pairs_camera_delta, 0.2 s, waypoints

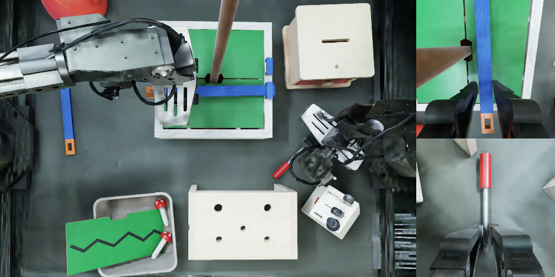R 224 19 693, -28 26 93, -70 -71 -1, 7. L -37 -90 564, 5 4 100, 0 100 -4, 20. Camera 701, 3 -3 -100

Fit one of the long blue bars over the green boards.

R: grip=-7 | L: position x=+3 y=-8 z=-10 rotation rx=+0.2 ry=+1.8 rz=+0.4 grip=-20
